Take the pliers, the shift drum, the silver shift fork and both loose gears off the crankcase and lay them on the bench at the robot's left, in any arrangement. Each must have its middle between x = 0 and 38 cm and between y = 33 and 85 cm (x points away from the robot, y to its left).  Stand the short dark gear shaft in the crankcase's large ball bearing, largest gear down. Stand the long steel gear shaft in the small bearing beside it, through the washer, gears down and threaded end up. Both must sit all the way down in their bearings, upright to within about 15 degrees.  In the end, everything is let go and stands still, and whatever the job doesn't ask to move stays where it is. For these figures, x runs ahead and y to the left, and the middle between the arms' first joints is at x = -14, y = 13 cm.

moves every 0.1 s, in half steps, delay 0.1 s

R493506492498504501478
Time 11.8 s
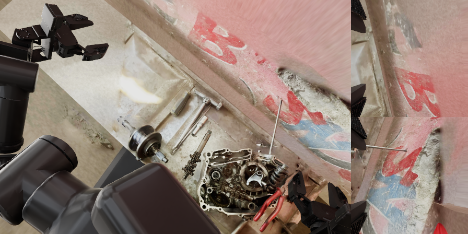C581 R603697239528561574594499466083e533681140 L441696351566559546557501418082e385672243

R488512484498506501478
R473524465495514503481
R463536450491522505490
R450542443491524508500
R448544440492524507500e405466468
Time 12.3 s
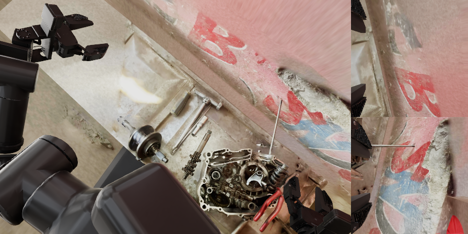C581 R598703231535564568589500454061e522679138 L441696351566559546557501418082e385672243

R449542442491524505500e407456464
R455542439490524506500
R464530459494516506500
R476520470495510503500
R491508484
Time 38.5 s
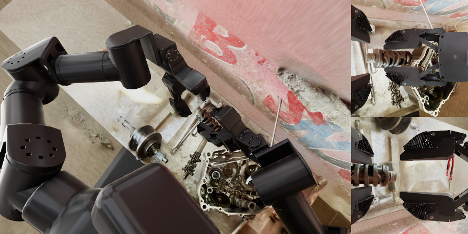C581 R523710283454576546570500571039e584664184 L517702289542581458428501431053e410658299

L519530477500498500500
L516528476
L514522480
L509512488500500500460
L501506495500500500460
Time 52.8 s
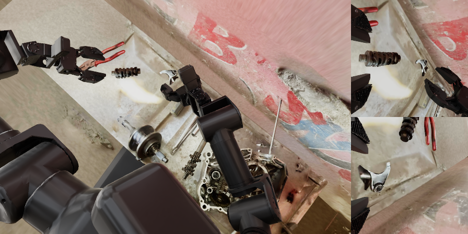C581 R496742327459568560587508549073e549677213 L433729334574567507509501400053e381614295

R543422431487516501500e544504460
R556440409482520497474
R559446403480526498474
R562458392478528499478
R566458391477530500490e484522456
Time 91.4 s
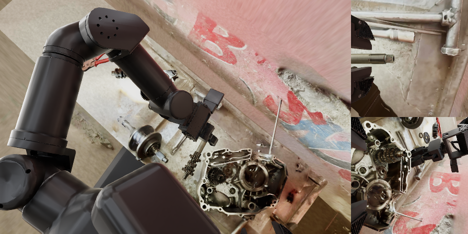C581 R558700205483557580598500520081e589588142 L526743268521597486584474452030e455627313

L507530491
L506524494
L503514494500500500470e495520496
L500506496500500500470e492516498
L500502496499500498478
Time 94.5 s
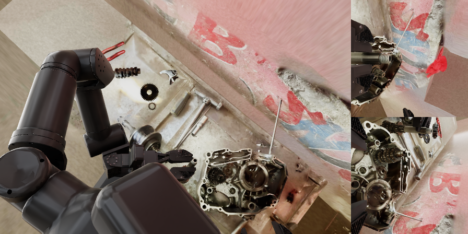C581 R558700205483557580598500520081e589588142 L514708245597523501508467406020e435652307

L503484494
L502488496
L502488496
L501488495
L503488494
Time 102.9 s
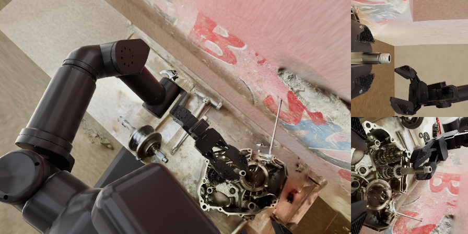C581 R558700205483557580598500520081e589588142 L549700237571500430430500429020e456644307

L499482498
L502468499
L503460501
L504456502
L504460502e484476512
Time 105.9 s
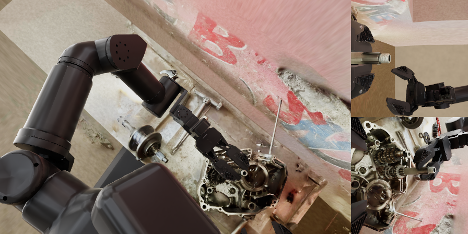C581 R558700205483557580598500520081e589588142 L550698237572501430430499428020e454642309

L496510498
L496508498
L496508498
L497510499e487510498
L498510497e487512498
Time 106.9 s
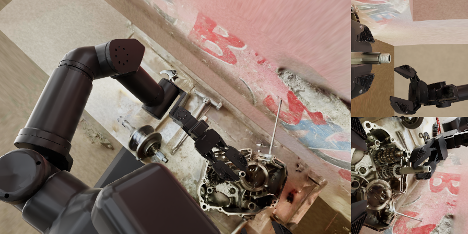C581 R558700205483557580598500520081e589588142 L549700237571500430430499429020e453646307

L498510501
L498510501
L498508501
L498508501
L498508501
L498508501
L498508501
L498506501
L498506501
L498504501
L498504501
L498504501
L498504501
L498504501
L498504501
L498504501
L500504500
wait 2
L498502501
L498502504
L496502505
L497500506
L497498506
L499496505
L504480500
L507480496
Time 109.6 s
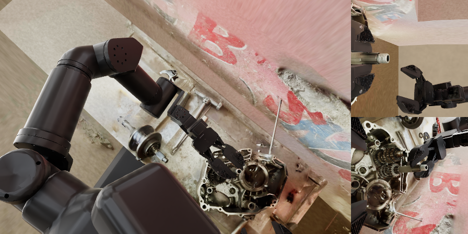C581 R558700205483557580598500520081e589588142 L548703238571504430430499429020e452646308

L509480495
L509480495
L509480495
L509478495
L508476493
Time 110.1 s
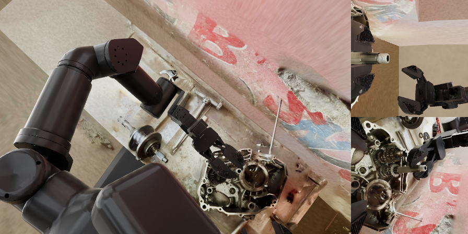C581 R558700205483557580598500520081e589588142 L548704238571504430430499428020e452646307

L507476496
L507476496
L507476496
L507476496
L507476496
L504480495
L502486496
L503490498
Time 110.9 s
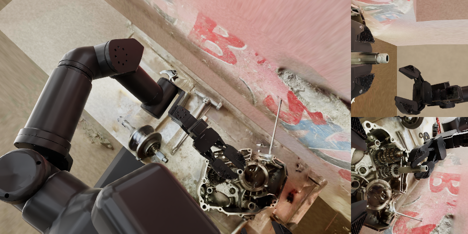C581 R558700205483557580598500520081e589588142 L548702238571502430430499429020e452646307

L503492498
L503492498
L502492499
L502492499
L502492499
L502492499
L502492499
L502494499
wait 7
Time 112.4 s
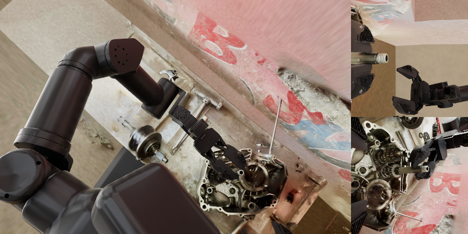C581 R558700205483557580598500520081e589588142 L549701237571501430430499429020e452646307

L502508499501500502490
L503514498502500503490
L503516498
L502516499502500503490
L500514500
L500512500
L498512501
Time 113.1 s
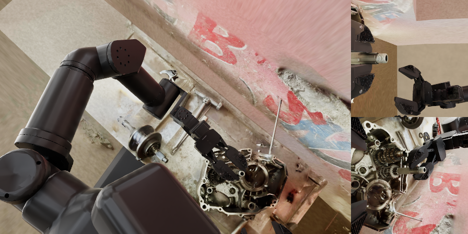C581 R558700205483557580598500520081e589588142 L550703237571503430430499429020e453647307

L498510501
L498508501
L498506501
L498506501
L498506501
L498506501
L498506501
L498506501
L498506501
L498504501
L498504501
L498504501
L498504501
L498504501
L498504501
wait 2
L500502500501500502514
L500502500500500500511
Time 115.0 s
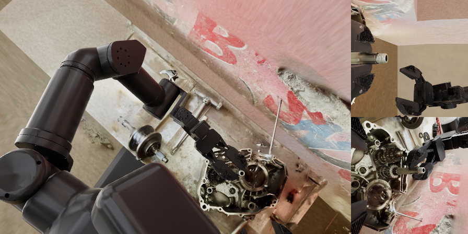C581 R558700205483557580598500520081e589588142 L550703237571503430430499429020e453647307

L499502498500500500510
L498508501
L497508499
L497508499
L497508499
L497510499
L497510499
L497508499
L498508501
L498508501
L498508501
L498508501
L497508499
L499506498
L500504500
hold
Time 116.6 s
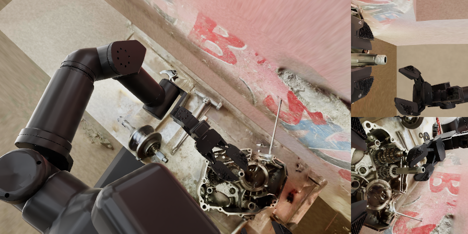C581 R558700205483557580598500520081e589588142 L550703237571502430430499429030e453647307

hold
L499504498
L499504498
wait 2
L492500507
L485496514
L467482531
L456468544
L447450557
L445436560
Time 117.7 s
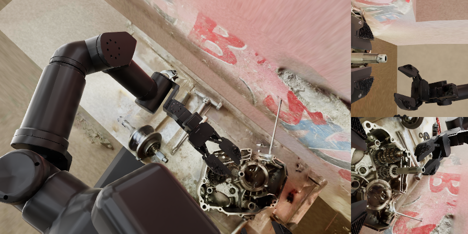C581 R558700205483557580598500520081e589588142 L543699243571503430430499429030e447642310

L451434554
L460440547e433448516
L472458531e448466510
L484474524
L494486510
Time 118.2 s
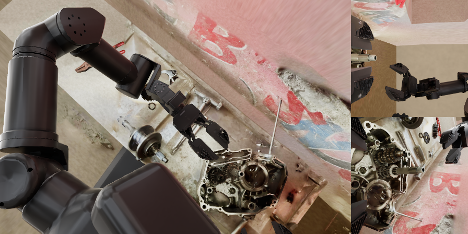C581 R558700205483557580598500520081e589588142 L532686253571503430430499429030e433630315

L499496505
hold
hold
hold
hold
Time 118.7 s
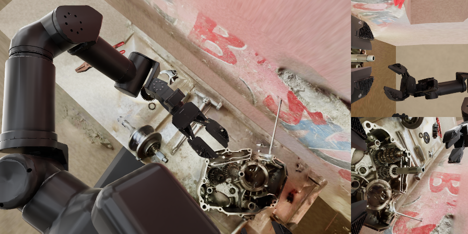C581 R558700205483557580598500520081e589588142 L532685254571503430430499429030e432629315

hold
hold
hold
hold
hold
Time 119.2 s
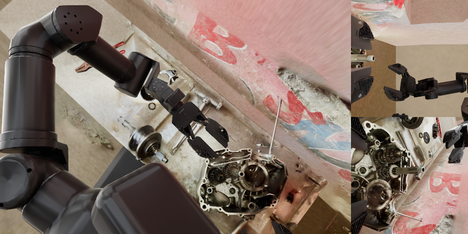C581 R558700205483557580598500520081e589588142 L532685254571503430430499429030e432629315

hold
hold
hold
hold
hold
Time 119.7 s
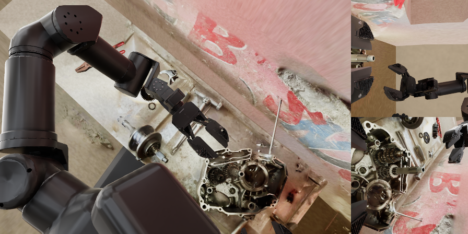C581 R558700205483557580598500520081e589588142 L532685254571503430430499429030e432629315

done
